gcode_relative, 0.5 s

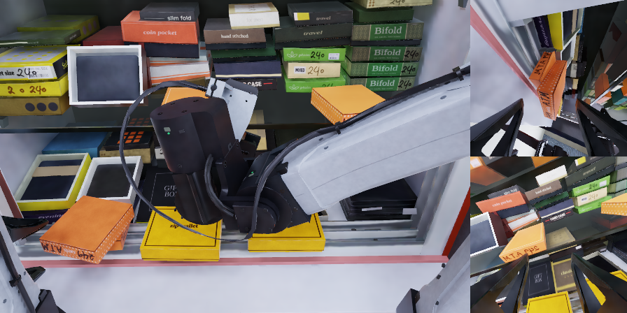R 247 36 250, 100 -1 -7, -2 -96 -29, 65. L 144 311 97, 83 -41 -38, 33 -17 93, 79. Camera -228 -9 495, 85 3 -52, 4 -100 -1

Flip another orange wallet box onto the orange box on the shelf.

T1 G91 G1 X-12.3 Y-122.9 Z10.1 A49.4 B1.5 C-11.9 S75.1
T2 G91 G1 X23.7 Y-9.4 Z-2.0 A1.1 B-0.3 C-0.9 S82.9
